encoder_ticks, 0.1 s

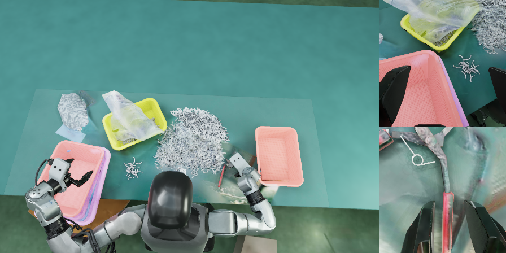R joints -16 -56 9 -25 6 71 43, 233 -266 15, 33 2 -94, 62 -76 20, 27. L joints 59 66 95 -4 -53 43 -78, 150 357 254, 71 -37 -60, -44 -90 3, 82. Camera -4 -31 1113, 37 2 -93, 7 -100 1
1871,1411,2156,1768,2111,2861,2534,27,2718,2799,3134,2005,1440,2534,1157,82

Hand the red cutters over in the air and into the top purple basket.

1873,1416,2160,1776,2108,2851,2529,0,2718,2799,3134,2005,1439,2534,1158,82
